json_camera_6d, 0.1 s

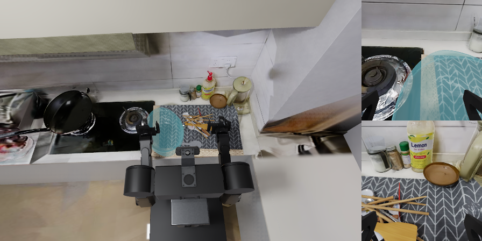R 237 1 1286, -6 -64 77, 100 -5 4, 99. L -209 16 1291, -3 -64 77, 100 -6 -2, 99. Camera 1298, -2 -48 -88
{"right": {"position": [0.237, 0.001, 1.286], "rotation": [-0.015, -0.766, -0.642, 0.998, -0.052, 0.038], "gripper": 0.099}, "left": {"position": [-0.209, 0.016, 1.291], "rotation": [-0.061, -0.770, -0.636, 0.998, -0.065, -0.017], "gripper": 0.099}}

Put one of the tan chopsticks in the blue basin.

{"right": {"position": [0.232, -0.001, 1.287], "rotation": [-0.037, -0.784, -0.620, 0.996, -0.077, 0.039], "gripper": 0.059}, "left": {"position": [-0.217, 0.018, 1.287], "rotation": [-0.063, -0.770, -0.635, 0.998, -0.065, -0.020], "gripper": 0.099}}
